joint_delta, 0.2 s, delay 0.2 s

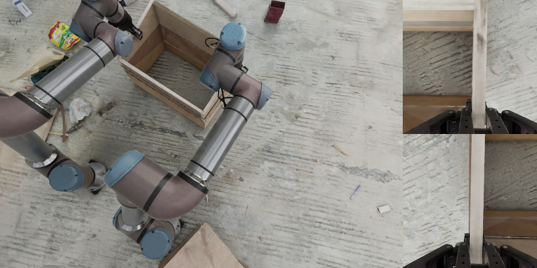R joints 89 -56 60 -109 -91 2, 797 -116 284, 28 -3 -96, 3 100 -2, 18. L joints 90 -66 79 -118 -91 3, 722 375 255, 28 -2 -96, 3 100 -1, 18. Camera 345 -234 1038, 16 10 -98, 54 -84 0

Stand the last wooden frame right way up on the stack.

R500500499500500500536 L500501498502500501536
